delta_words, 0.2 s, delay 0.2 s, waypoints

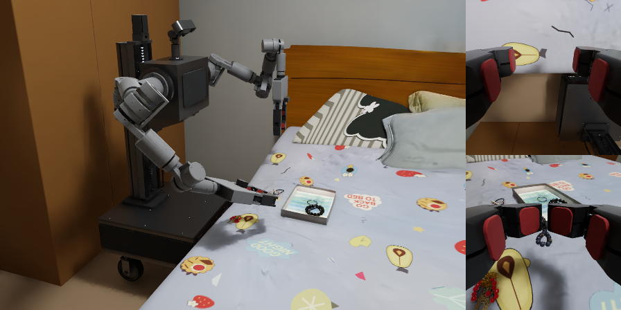R 147 724 1492, 72 39 57, 63 -3 -78, 2. L 257 638 2152, 2 100 -4, -36 -3 -93, 106. Base. Camera 1391, 0 34 94, 100 0 0

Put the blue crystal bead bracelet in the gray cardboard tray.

R right 80 away 70 close 2 L away 1 tipaway 0 B500500500
